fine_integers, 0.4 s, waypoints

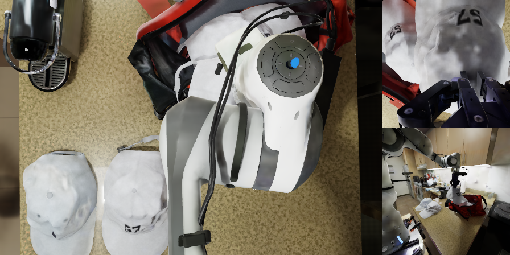R 578 -90 332, -2 1 -100, -96 28 2, 17. Camera 510 9 1155, 3 0 -100, -2 -100 0
57828,-9033,33218,18827,-25007,-327,1703

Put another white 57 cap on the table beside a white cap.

46714,-7235,30729,11730,-29185,-49,0
